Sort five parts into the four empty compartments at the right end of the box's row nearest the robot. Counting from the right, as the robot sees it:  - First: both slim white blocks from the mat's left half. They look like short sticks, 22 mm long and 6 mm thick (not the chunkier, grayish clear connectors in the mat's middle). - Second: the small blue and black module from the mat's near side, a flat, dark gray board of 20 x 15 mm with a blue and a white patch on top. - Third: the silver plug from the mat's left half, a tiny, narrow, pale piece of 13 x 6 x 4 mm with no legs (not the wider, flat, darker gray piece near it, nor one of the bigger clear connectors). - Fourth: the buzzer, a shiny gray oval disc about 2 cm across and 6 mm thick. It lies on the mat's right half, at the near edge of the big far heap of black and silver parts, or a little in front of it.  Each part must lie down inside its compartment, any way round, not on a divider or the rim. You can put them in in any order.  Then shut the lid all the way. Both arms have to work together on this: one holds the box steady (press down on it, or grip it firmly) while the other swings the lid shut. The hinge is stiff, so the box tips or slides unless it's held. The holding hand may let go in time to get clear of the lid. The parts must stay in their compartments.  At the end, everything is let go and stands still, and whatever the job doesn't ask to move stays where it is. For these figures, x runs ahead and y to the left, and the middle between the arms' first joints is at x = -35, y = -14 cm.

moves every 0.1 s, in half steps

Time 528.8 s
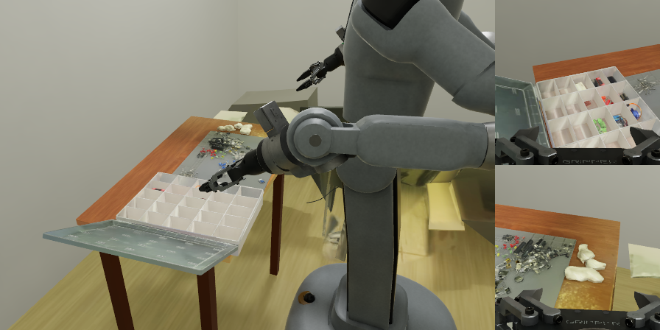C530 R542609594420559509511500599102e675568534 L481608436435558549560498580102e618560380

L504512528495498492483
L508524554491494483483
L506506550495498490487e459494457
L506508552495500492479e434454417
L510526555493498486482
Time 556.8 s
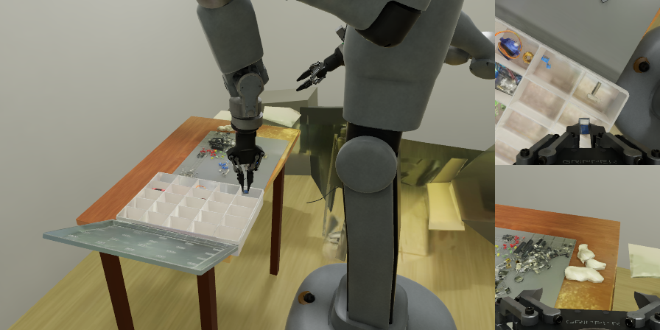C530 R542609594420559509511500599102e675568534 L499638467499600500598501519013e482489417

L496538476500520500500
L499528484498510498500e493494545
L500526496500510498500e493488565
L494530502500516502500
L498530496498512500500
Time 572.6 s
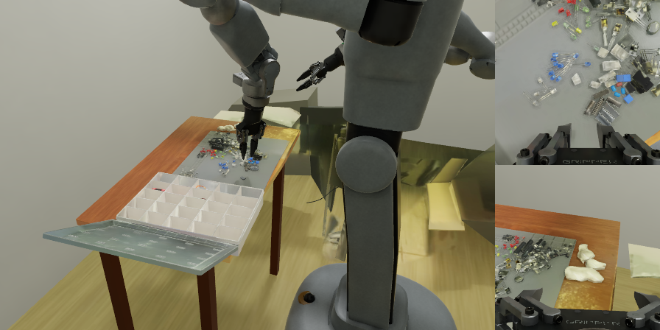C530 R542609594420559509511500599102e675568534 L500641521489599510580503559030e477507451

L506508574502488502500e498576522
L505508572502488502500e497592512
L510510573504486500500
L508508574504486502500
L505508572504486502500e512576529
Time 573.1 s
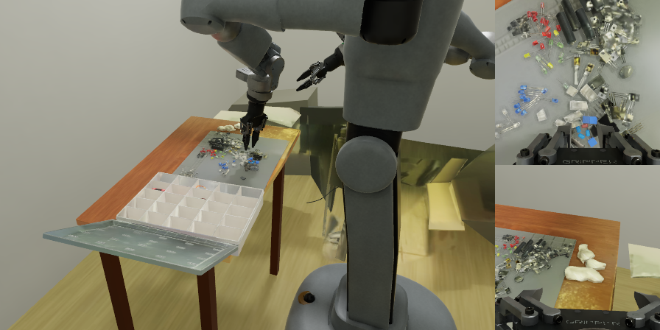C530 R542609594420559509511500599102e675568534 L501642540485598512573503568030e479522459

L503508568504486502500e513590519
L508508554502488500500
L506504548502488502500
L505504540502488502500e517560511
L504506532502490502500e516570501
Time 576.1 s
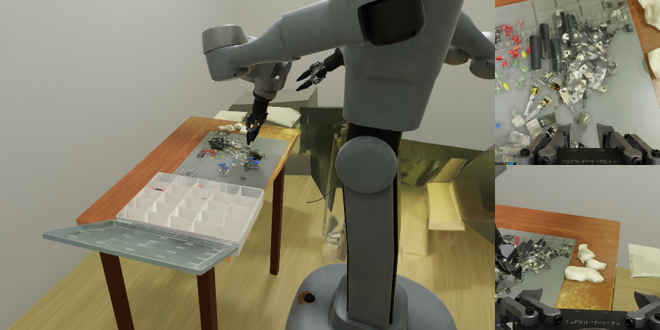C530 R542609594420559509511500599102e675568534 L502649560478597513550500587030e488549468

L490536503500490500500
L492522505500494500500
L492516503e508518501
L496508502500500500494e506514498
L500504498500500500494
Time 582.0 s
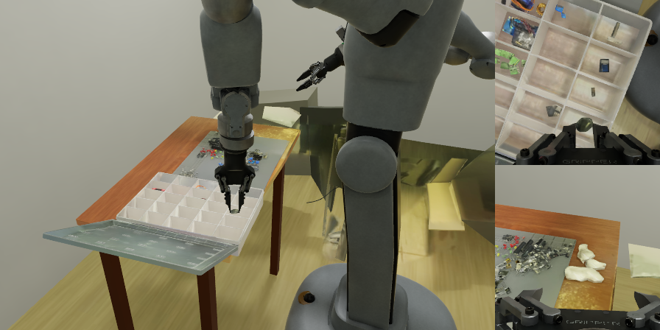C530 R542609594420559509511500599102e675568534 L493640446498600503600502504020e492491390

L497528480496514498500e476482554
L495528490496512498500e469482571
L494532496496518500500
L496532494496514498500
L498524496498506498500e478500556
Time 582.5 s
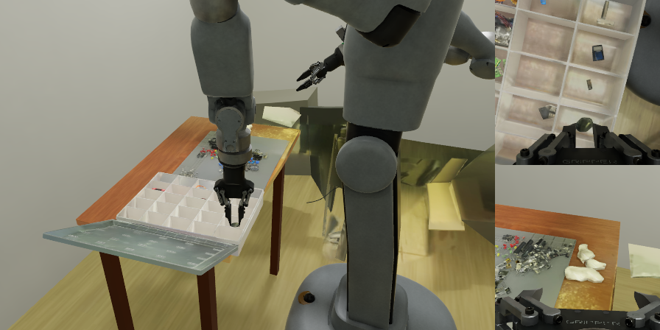C530 R542609594420559509511500599102e675568534 L493647444500600501600500492020e486490402

L494520500e480494558
L494518494
L498516496
L496512498
L496512502e490500531
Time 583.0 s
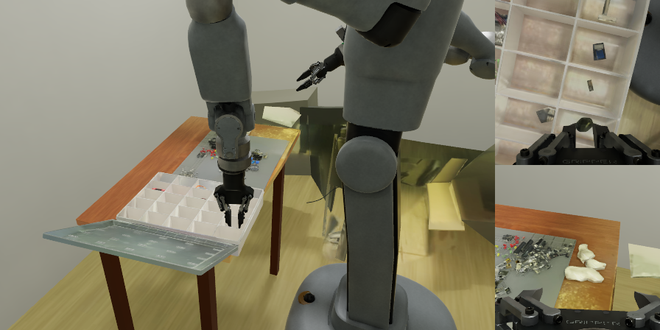C530 R542609594420559509511500599102e675568534 L493651443500600500600500491020e483491409

L494512502e491500535
L496512496
L496510496
L496504498500500500514
L496502500500500502508
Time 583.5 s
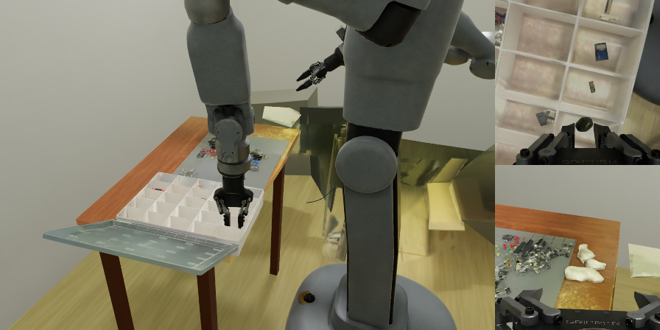C530 R542609594420559509511500599102e675568534 L492653444500600501600500491025e481492413

L498500500500502502505e499498510
Le499498510
hold
hold
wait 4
R486504475500488498483 L498474500
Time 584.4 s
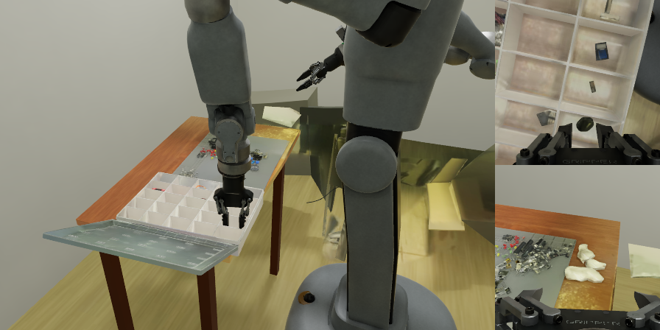C530 R542609593420560508510500600100e675567535 L492652444499600500600501491028e482490414

R470508448502478498483 L500448500
R461510437502476498471 L502442502504496500500
R461510433500478498480e502490556 L506448500510494499500
R461508435502480500487e500488558 L506452498512494499500
R463510433502480500480 L483460493512494499494
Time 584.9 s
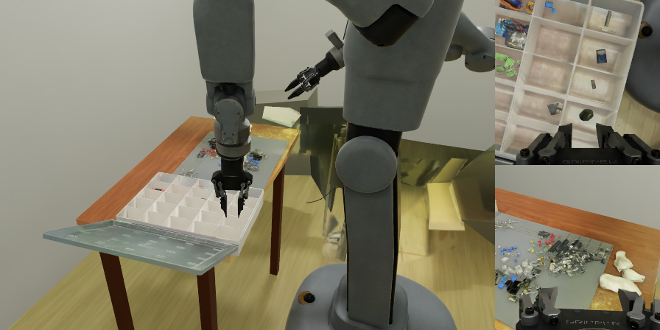C530 R533612578421561494492498600067e675566547 L491639444499600507600501494027e490479405

R463512431500480498483 L461468489512496501494e541484429
R461508435500480498488 L445472484512494503488e540494423
R461508437502482500480e479506564 L437478483512492501488
R463508439502482500483e477504566 L426480481512494503489
R465510434500480498488 L420482478510494503492e530514444
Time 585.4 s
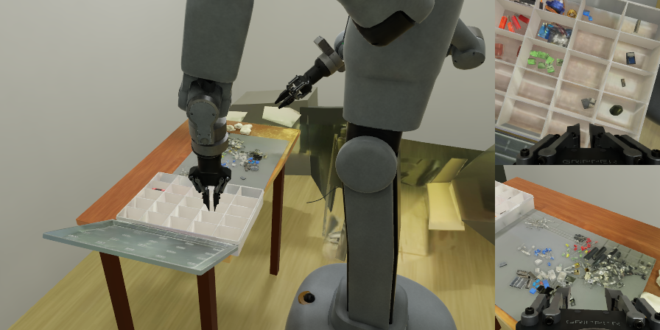C530 R525615564423562484477498597039e671568559 L480633441498598517600503498011e498476393

R475506460502488500500 L449490484506496502494e526522444
R475510462502488500483 L447488486508494503495
R470514450500484498483e464510557 L439482485510496501500
R466514442502482498488e453514568 L422482476510494503500
R479510461502488498500 L444488482506496504500e522532452
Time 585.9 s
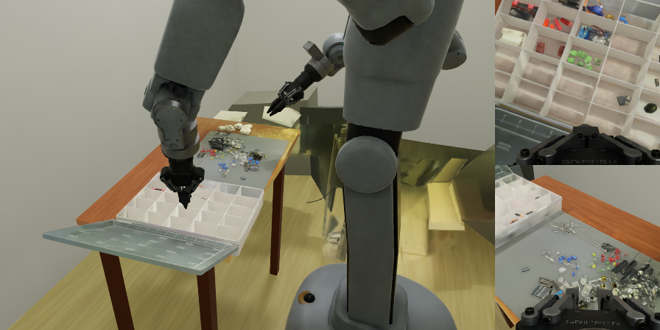C530 R517618550427563473464497593020e662572572 L464629437496597526600504502000e503480383

R477510462500488498500 L450488478506496502500e528540442
R470516452502484498500 L442480480512494501500
R464516443502482500500e439522549 L422476470512492505500
R477512462500488500500e459508539 L448486476506494502500
R479514463502488498500 L456486469506496502500e523538460
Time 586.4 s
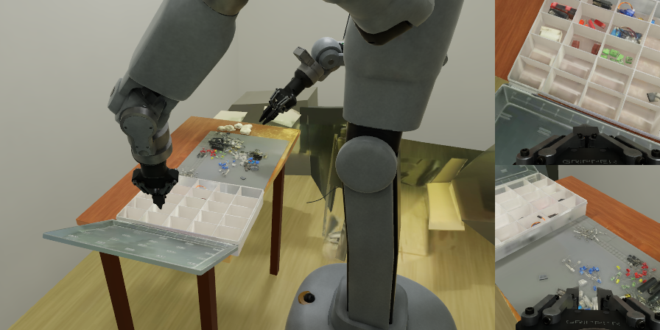C530 R511621539432564466453497588020e651576581 L452625432494594533600504506000e507486374

R470516452502486498500 L451480466510496501500e530550450
R464514443500482498500 L436478455512492503500
R475510462500488500500e447502542 L452480470506496504500
R478514468504488500500 L459482461506494502500
R472518450502484498500 L459476455510494501500e527548464
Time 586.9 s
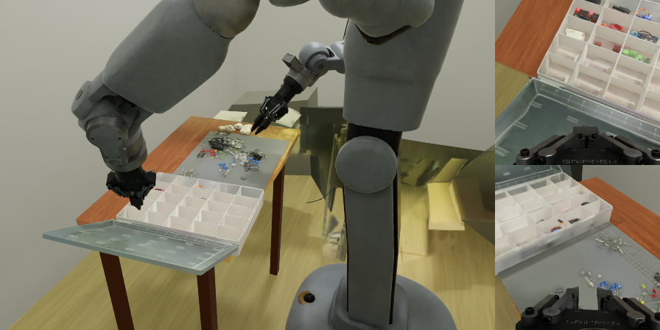C530 R504624526437565458442497582020e636579589 L441620423492591541599504510000e512494367

R464518445502482498500e404490559 L447474440510492503500e531558460
R476514468502488498500e433488543 L463482463508494501500
R478514468502488498500 L467480458508496501500
R472518454502486498500 L470478446510496501500
R464516443502484500500 L463476431510492501500e520540478
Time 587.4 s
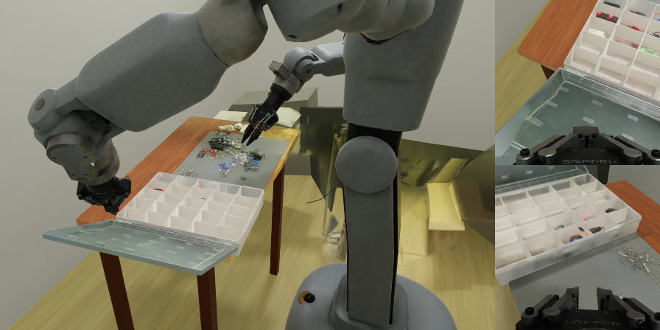C530 R497628515444567451432498574020e617579598 L433614412490587549599504514000e516502361

R475512464502488500500 L472482454506494502500e515534483
R475512462502488498500e434500509 L472482452506494502500
R468516452502486498500e420502504 L474476446510496501500
R462516443502482500500 L467476428510492501500
R475512464502488500500 L478486448506494502500
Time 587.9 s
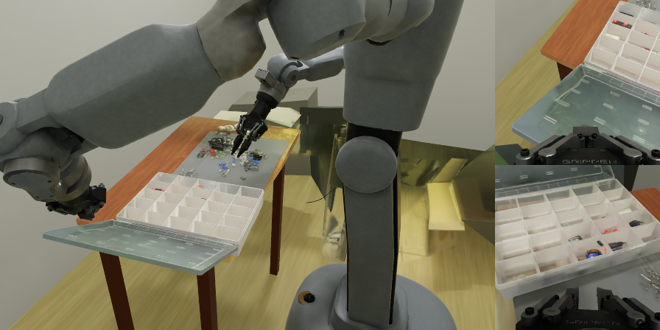C530 R490631503451568445424498564020e599580598 L426608400486582556598504518000e516507360

R473512462502486498500 L478494446506494502500
R470516452502482498500 L476494446512494501500
R466512454500484500500e423492494 L475500436508492499500
R473514466502484498500e428480501 L482516451508492499500
R476514474504484498500 L489528465508494501500e475526514
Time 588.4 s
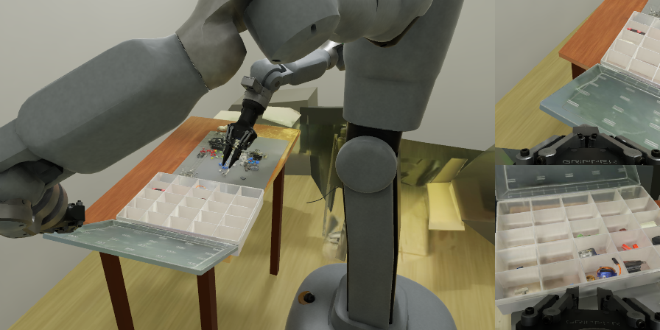C530 R485634493460569439416499554020e585580596 L421608391483576563597503523000e510508364

R478508474502484500500 L498532468506496500500e481528511
R485508483502490500500 L496520478506496500500
R487506489502490498500 L497518482506496502500
R491506487500488498500e456474505 L499516486506496502500
R485504491502488500500e456470507 L503518486506496500500
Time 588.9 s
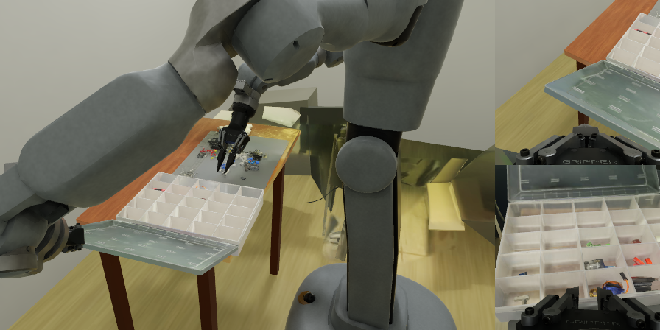C530 R482635487468569435410500544020e574577595 L420613387480571567596503527000e507514367

R490506495504490500500 L499512490506498500500
R491502493502492500500 L501512488504498500500
R493504492500488500500 L499512488506496502500
R491504493502482500500e454470499 L501512490510494501500
R490504495502484498500e452466500 L503512490510496499500
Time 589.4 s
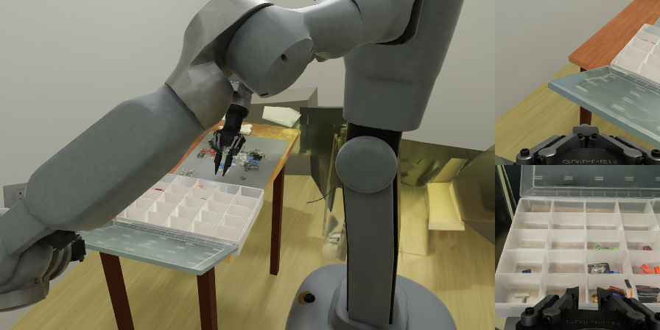C530 R481636485477570433406500533020e566572595 L420616386476565572595501530000e504519369

R492502499502492500500 L501508490
R496504502 L501504492
L500500496e508498493
hold
L500500496
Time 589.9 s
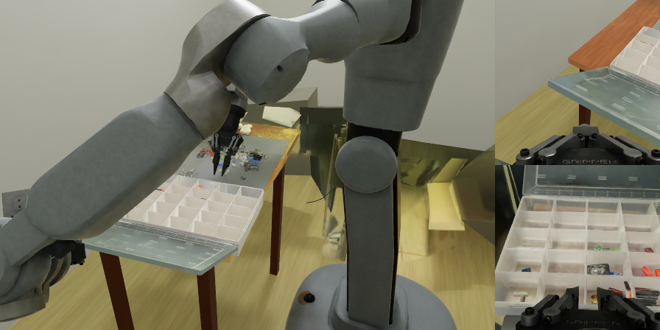C530 R480636485479571432404500530020e562570595 L420616386476563574595500530000e503522369

L502500494
L502502494
L502502494
L502500496
hold
hold
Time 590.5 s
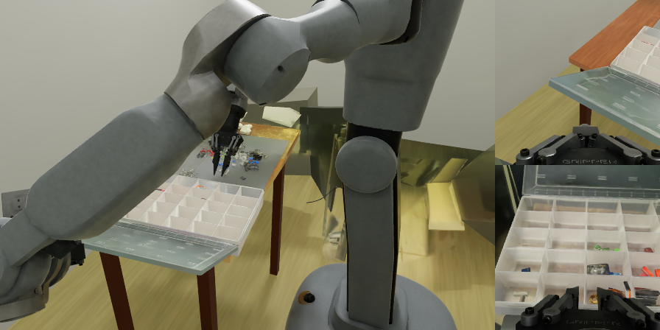C530 R480636485479571432404500530020e562570595 L420616385476563574595500530000e503522369

L502502496
L502502496
R497516492 L505514508
R495534482 L507526517
R498546476 L514532527
R502548476 L512530527
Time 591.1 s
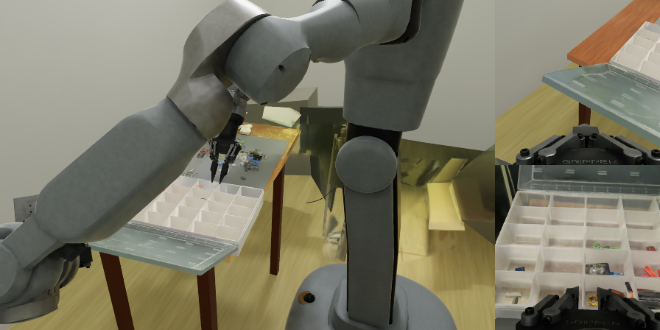C530 R478642482479570432404499529020e561572592 L421621388476564573595501531000e504522369

R501536482 L512530527
R501526486 L512530525e508506493
R502514494 L512528523e510506493
R504506498e492492503 L507520519
R504502500500500498480e492490505 L505512510
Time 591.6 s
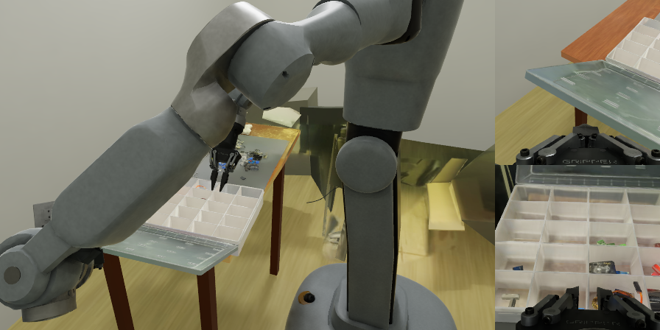C530 R479646479479570432404500529016e559574589 L422627394476564573595500531000e505523368

R500502502500500498480 L504504502
R500502502500500500488
hold
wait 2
L502490506
L505478512
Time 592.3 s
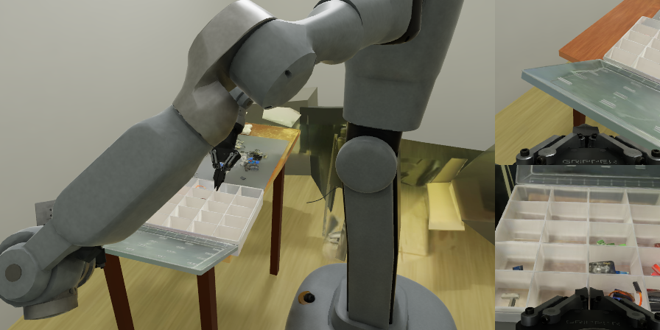C530 R478646479479570432404500529002e559573589 L423627394477564573595500530000e505523368

L506460522498498500500
L508454529496500498500
L510442547
L510436555500502500500
Re492488505 L508448548e556506468
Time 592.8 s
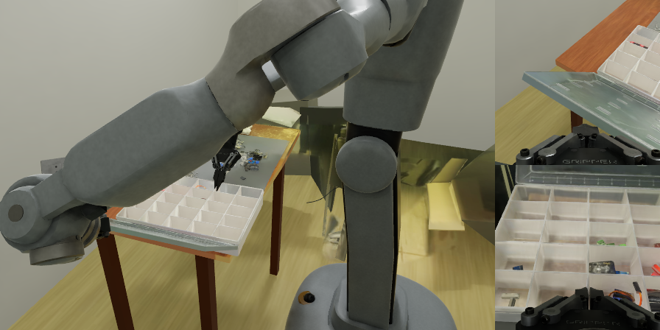C530 R478646479479570432404500529002e559573589 L425615400477568570595500531000e519517358

Re490486505 L508450556500502500500
L514452557496500498500
L517442567498502500500
L512460551
L512466551500502500500
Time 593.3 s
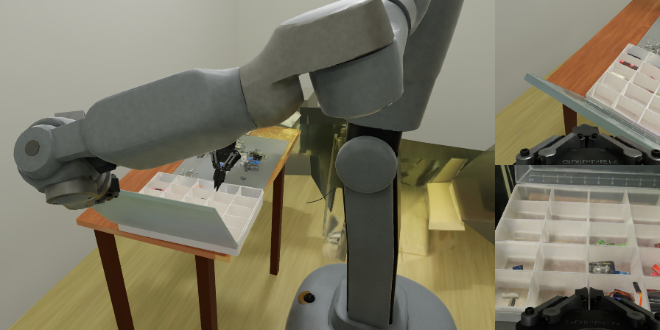C530 R478646479479570432404499529002e558571590 L428605410477570568595501531000e528520353

L516468555496500498500
L520456573496504500500
Re492488503 L514468553
Re490488505 L514476553498502500500
L516480559496500498500
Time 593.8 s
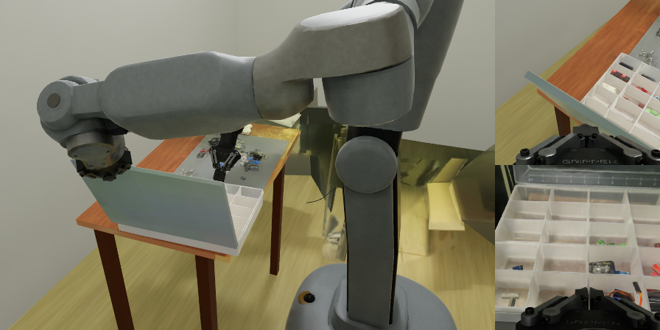C530 R478646479479570432404500529002e557570591 L431599421478573564595500532000e532522352

L522474573496502498500
L522480573494502498500
L524484576494504500500
L524488572496504500500
L525494570496502498500
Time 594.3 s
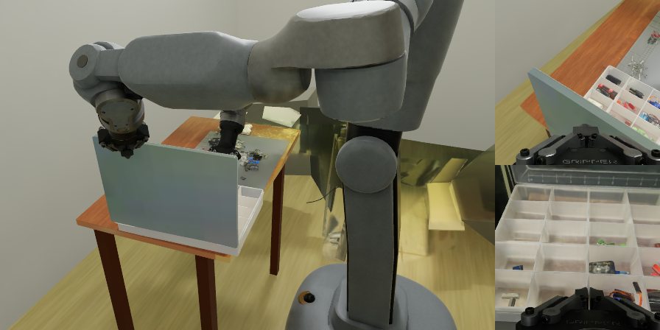C530 R478646479479570432404500529002e556569591 L436596439479577560595501532000e529521353

Re492488503 L526498574496502498500
Re490488503 L525500570496504498500
L525510568494502496500
L525518568494502496500
L529520566494504498500
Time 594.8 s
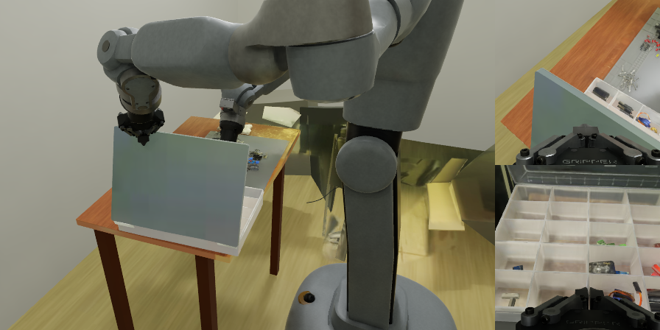C530 R478646479479570432404500529002e556568591 L441597456480580556595501531000e522517356

L527528562494502496500
L527534564494502496500e458500525
L524534556494502496500e460506525
L524538554496500496500
Re490488503 L522542554494500498500
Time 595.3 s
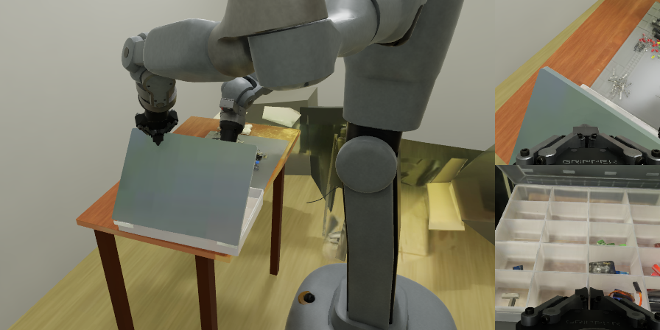C530 R478646479479570432404500529002e555568591 L445605471482583552595501532000e511516363

Re490486503 L524544550494502496500
L522550547494502496500
L517558543492500497500
L515556537494500496500
L512552529494502496500
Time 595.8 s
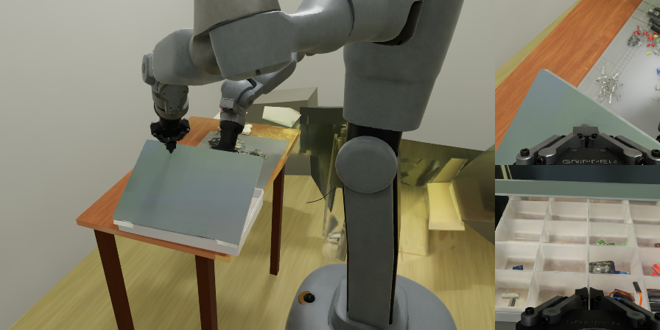C530 R478646480479570432404500529002e554566592 L450617483484586548595500531000e500516372

L510554523494500498500e461492543
R500500500500500500516 L507540516e470486534
R500500500500500500516 L502524506
R502488506500500500517 L496516504498500500500
R503478514498500500508e501480516 L500516506
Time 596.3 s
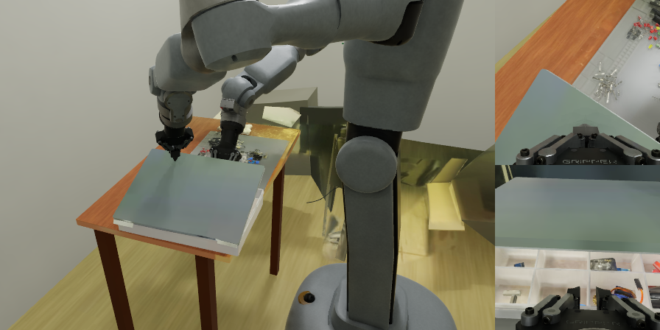C530 R479646481480571433404500529019e555565593 L451625486485588546595501530000e494515379

R508460531498500500508e511468533 L502526506496500498500e480488528
R509446543500500502505 L503534508e474486534
R508454529 L498524504
R510460531498498502505 L498526500496498498500
R515462541496498500505 L500532504
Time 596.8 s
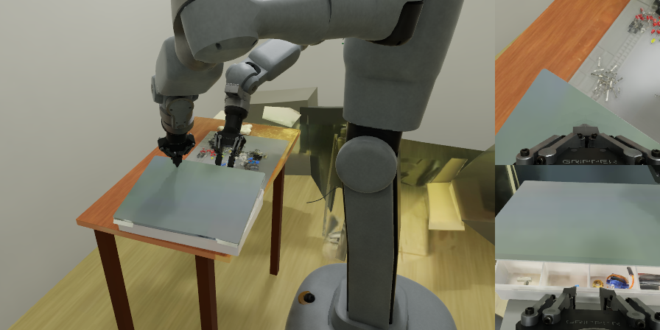C530 R482639489480571433404500529026e559559600 L451631488486589544595500530000e490514384

R512464551 L502534506496500498500e478494534
R506472532 L502524502e482486529
R505474520 L498520500
R507474517 L496524498496498500500
R505474520 L500524500
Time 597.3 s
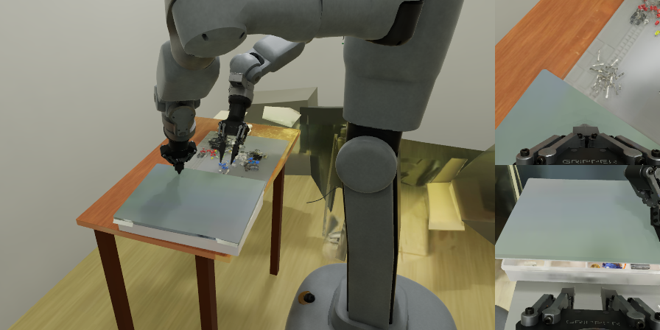C530 R485634500480571433404501530029e565555607 L452638490486590542595500531000e486513390

R503478514 L500520500
R500482504 L500512500e490486521
R500484500 L498512498e490482523
R500484498 L496512496
R498486500 L496514496
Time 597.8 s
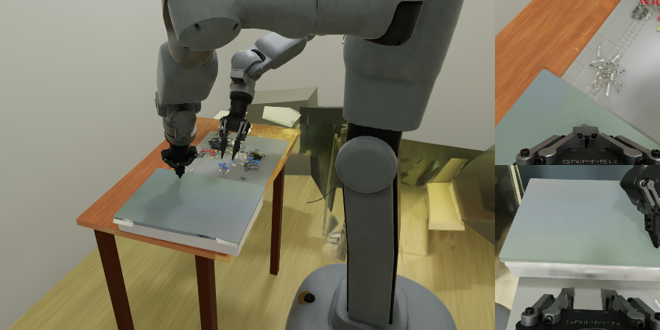C530 R486633502480571433404501529029e567553608 L452641490486590542595500531000e484512394

R498486500 L498514498498500500500
R500486500 L500516498
R500486498 L500514498e491494519
R500488496 L500510498e493492515
R498488494e494490502 L498506496
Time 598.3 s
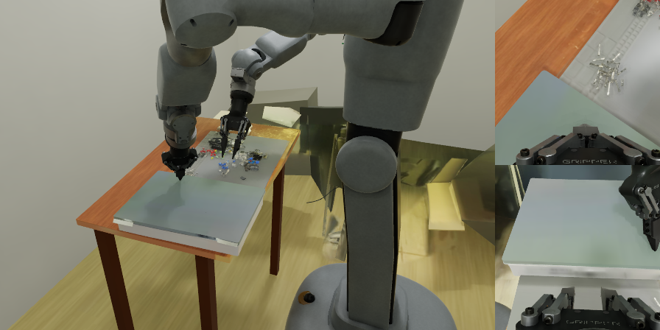C530 R486632503480571433404501530029e567553609 L452643490486590541595500530000e483512397

R498488494e494490502 L500504494
R498494498 L500504494
R500496496 L500504494
R500496496 L500504496
R500496496 L500504496
L500504494
L500504494
L500504496
L500504496
L500504494
L500504494
L500476496
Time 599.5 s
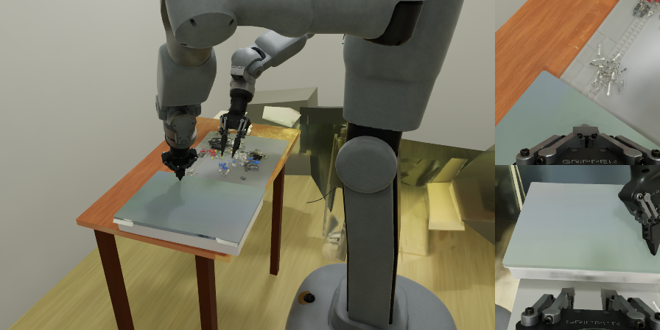C530 R486631503480570432404500529029e567551609 L452642490486590541595501531000e484511396

L500448496
L500416502500500500530
L504400506500500498530
L503434508502500500523
L503476508502502500507
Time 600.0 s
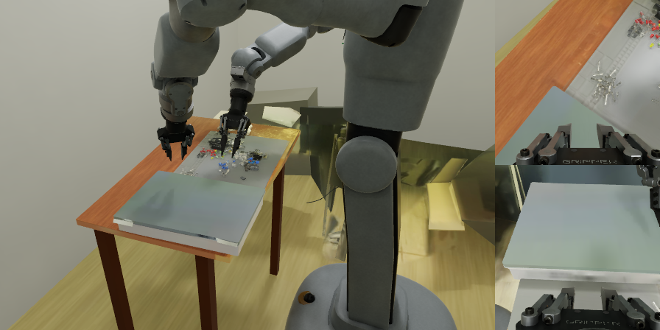C530 R486631502480570432404500529029e567551609 L452626490486591540595501531030e488504391

L506502500
hold
hold
hold
hold
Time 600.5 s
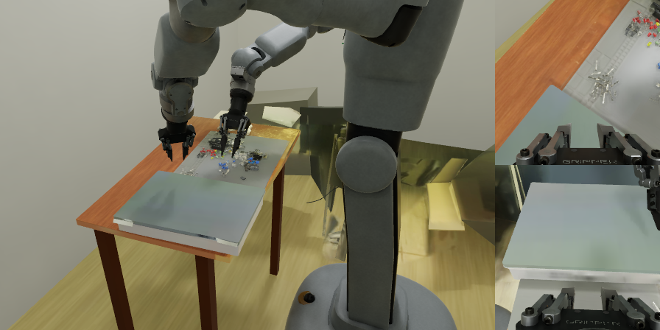C530 R486631502480570432404500529029e567551609 L452626490487591540595500531030e488504391

hold
hold
hold
hold
hold
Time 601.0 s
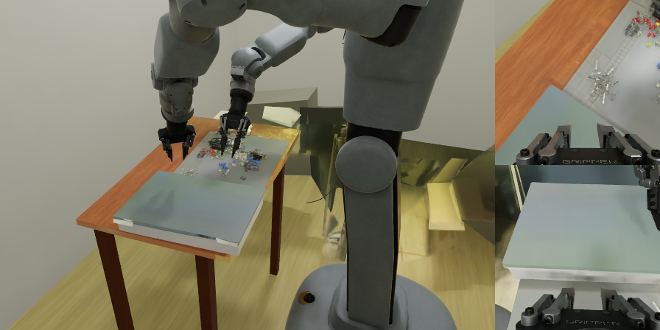C530 R486631502480570432404500529029e567551609 L452626490487591540595500530030e488504391

hold
hold
hold
hold
hold
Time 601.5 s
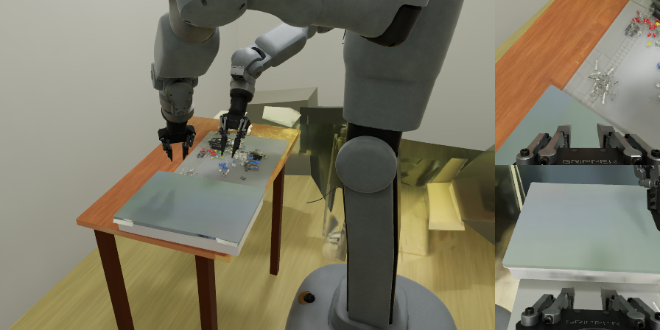C530 R486631502480570432404500529029e567551609 L452626490487591540595500530030e488504391

done
